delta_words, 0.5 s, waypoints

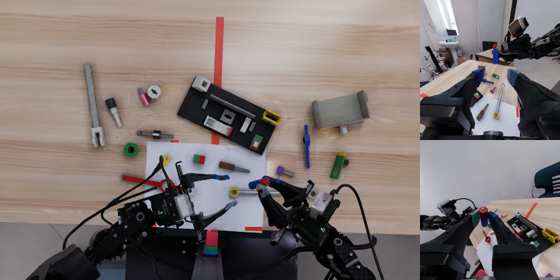R 104 937 -18, -72 -12 68, 55 50 67, 15. L 40 962 -33, 95 -8 29, 29 0 -96, 45. Camera 1209, 0 100 7, 100 0 0

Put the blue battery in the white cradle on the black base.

R up 2 tipaway 0 close 15 L left 1 tipaway 0 close 1
